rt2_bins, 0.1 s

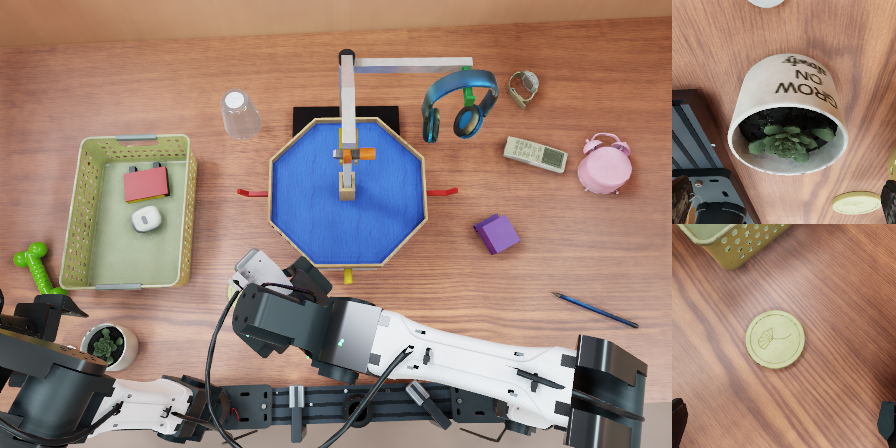R 161 137 171, 41 46 -79, 73 -68 -2, 93. L 104 461 106, -3 -34 -94, 100 -8 0, 89. Camera 33 31 895, 32 0 -95, -2 -100 -1

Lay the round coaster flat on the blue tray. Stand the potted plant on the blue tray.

0 128 130 121 127 129 128 0 128 128 128 128 128 128 10
